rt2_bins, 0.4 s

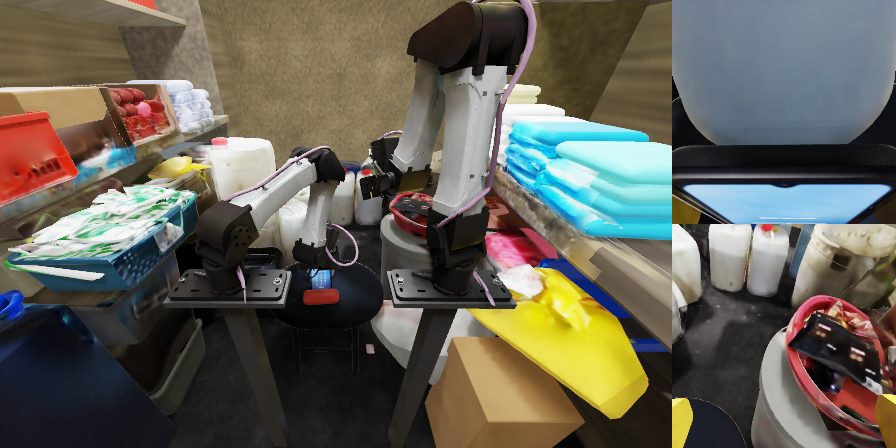R 373 -146 817, 89 -17 -42, -6 -96 27, 94. L 368 68 520, 74 7 -66, 9 -100 0, 81. Camera -320 2 1114, 85 1 -53, 1 -100 0

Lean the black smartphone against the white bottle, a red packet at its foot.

0 128 128 128 128 128 128 1 128 128 128 129 127 128 0
